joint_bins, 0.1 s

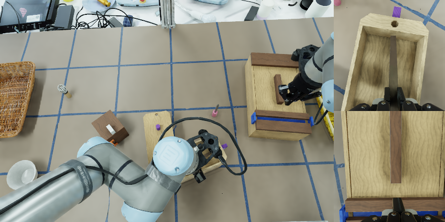R joints 72 -85 115 -121 -90 -11, 495 -396 149, 0 0 -100, -13 -99 0, 2. L joints -128 -100 -125 -31 85 22, 308 -65 98, 13 -22 -97, -87 -50 0, 13. Camera 174 -3 817, 41 3 -91, -3 -100 -4

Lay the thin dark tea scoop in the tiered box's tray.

128 128 128 128 128 128 5 129 127 128 128 127 131 0
